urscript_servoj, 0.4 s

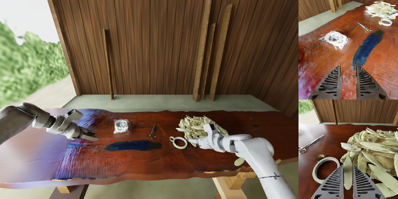R joints -48 -22 7 -109 10 -62 27, 626 -263 33, 71 29 -65, 29 -95 -10, 27. L joints 35 61 6 -90 -16 40 -66, 580 356 106, 43 -48 -77, -74 -67 0, 46. Base. Camera 40 23 638, 89 0 -46, 0 -100 0
servoj([-0.8420, -0.3759, 0.1145, -1.9086, 0.1774, -1.0812, 0.4713]) # right
rq_move(198) # right
servoj([0.6165, 1.0637, 0.1000, -1.5760, -0.2850, 0.6999, -1.1452]) # left
rq_move(156) # left
set_base([0.000, 0.000, 0.0000])

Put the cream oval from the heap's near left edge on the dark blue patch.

servoj([-0.8359, -0.2631, 0.0503, -2.0933, 0.1495, -1.2111, 0.3386]) # right
rq_move(211) # right
rq_move(157) # left
set_base([0.000, 0.000, -0.0004])
